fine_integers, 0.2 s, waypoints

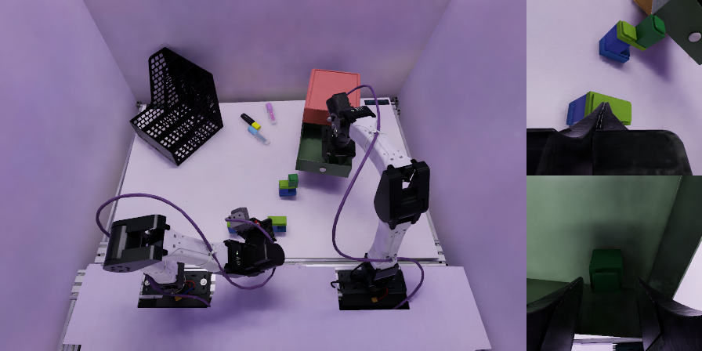R 380 -216 127, 32 -3 -95, -6 -100 1, 53. L 169 14 92, 95 -16 -25, 3 -79 61, 0. Camera -185 8 952, 52 2 -86, 0 -100 -2
37993,-21598,12677,30788,-901,5060,5257,16940,1375,9239,20785,5485,15177,0

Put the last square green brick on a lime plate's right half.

38668,-21528,12685,30810,-927,5426,5296,16941,1376,9242,20784,5485,15178,0
